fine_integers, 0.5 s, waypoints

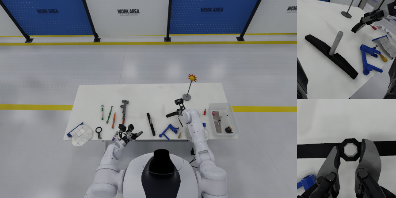R 597 -191 92, 57 26 -78, 33 -94 -7, 30. L 416 149 149, 74 -67 3, -62 -65 44, 119. Camera -94 26 1335, 55 3 -84, 2 -100 -3
59689,-19104,9218,-27664,-4393,-9587,2971,41612,14884,14926,17366,-2518,15016,11900

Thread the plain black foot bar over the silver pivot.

56826,-10340,16802,-27431,-4311,-6805,0,41603,14883,14929,17384,-2519,15014,11900
